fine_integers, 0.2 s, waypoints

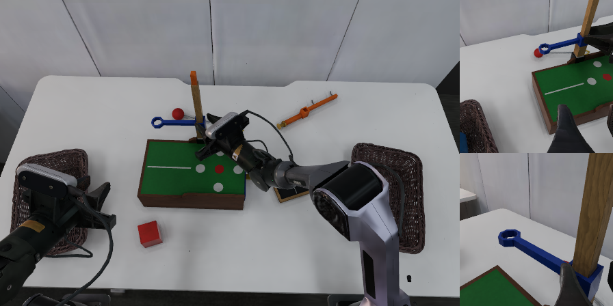R 453 41 184, 73 66 -17, 67 -74 0, 34. L 220 233 319, 81 -26 -53, -31 -95 0, 35. Camera -20 -15 884, 48 -1 -88, -1 -100 1
45291,4125,18426,-19626,-7581,-16475,3388,22023,23329,31864,25859,-4173,14427,3455

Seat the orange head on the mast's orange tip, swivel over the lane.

44777,396,19744,-20389,-7518,-16605,3952,22025,23330,31860,25862,-4189,14429,3410
